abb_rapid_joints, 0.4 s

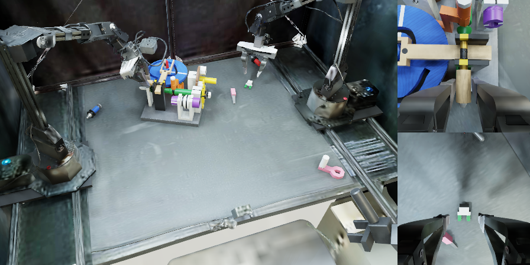R joints -63 5 33 16 58 58, 240 -277 47, -19 16 -97, -63 -77 -1, 42. L joints 47 3 22 -32 59 87, 213 142 123, -21 -45 -87, -91 42 0, 18. Camera -712 228 864, 64 -19 -74, -29 -96 0
T_ROB_R: MoveAbsJ [-62.8,5.3,32.7,16.3,57.9,58.0], vmax, fine, tool0;
T_ROB_R: g_MoveTo 42.3;
T_ROB_L: MoveAbsJ [47.3,3.2,21.9,-32.5,58.7,86.8], vmax, fine, tool0;
T_ROB_L: g_MoveTo 17.6;

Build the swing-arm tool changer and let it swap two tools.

T_ROB_R: g_MoveTo 42.0;
T_ROB_L: MoveAbsJ [46.8,3.3,21.8,-32.6,58.3,86.5], vmax, fine, tool0;
T_ROB_L: g_MoveTo 12.3;
